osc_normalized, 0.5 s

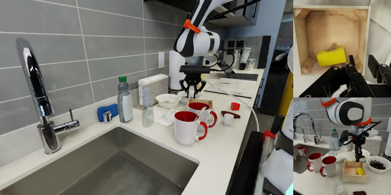R 416 -240 254, 2 3 -100, 93 36 3, 31. Camera 94 462 519, 64 -69 -33, -74 -67 -4

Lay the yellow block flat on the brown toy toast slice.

[-0.169, -0.091, -0.025, -0.025, -0.029, -0.007, 0.33]
